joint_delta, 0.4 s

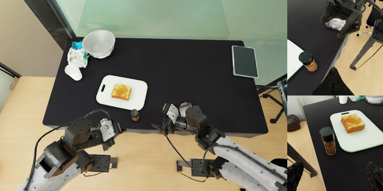R joints 41 67 27 13 -25 -7, 216 -29 137, 34 84 -43, 91 -41 -9, 94. L joints -35 31 35 -39 27 14, 133 120 200, 34 -79 -51, -91 -42 4, 0. Camera 38 27 805, 39 2 -92, 4 -100 -1

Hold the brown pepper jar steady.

R527673443821481492500 L488489372672512505499
